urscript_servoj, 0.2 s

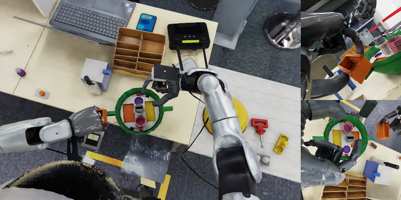R joints -56 -3 41 -46 2 60 -4, 383 -22 244, -83 36 -42, 48 84 -24, 46, tips 70 122 86, 20 169 114, 8 114 53, -11 115 52, -33 111 53. L joints -24 43 -65 -115 -81 -11 3, 268 141 135, 41 -9 -91, -27 94 -22, 39, tips 48 -108 98, 14 -149 117, -6 -101 57, -21 -103 55, -45 -99 55. Camera 157 -85 1002, 28 7 -96, 26 -97 0
servoj([-0.9817, -0.0476, 0.7129, -0.8000, 0.0429, 1.0496, -0.0776]) # right
rq_move(124) # right
set_thumb([0.070, 0.122, 0.086]) # right
set_index([0.020, 0.169, 0.114]) # right
set_middle([0.008, 0.114, 0.053]) # right
set_ring([-0.011, 0.115, 0.052]) # right
set_little([-0.033, 0.111, 0.053]) # right
servoj([-0.4152, 0.7563, -1.1417, -2.0151, -1.4096, -0.1957, 0.0532]) # left
rq_move(137) # left
set_thumb([0.048, -0.108, 0.098]) # left
set_index([0.014, -0.149, 0.117]) # left
set_middle([-0.006, -0.101, 0.057]) # left
set_ring([-0.021, -0.103, 0.055]) # left
set_little([-0.045, -0.099, 0.055]) # left

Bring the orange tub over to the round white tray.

rq_move(112) # right
set_thumb([0.070, 0.123, 0.086]) # right
servoj([-0.6051, 0.6853, -1.2160, -1.9624, -1.4207, -0.0999, -0.1134]) # left
rq_move(255) # left
set_index([0.014, -0.148, 0.117]) # left
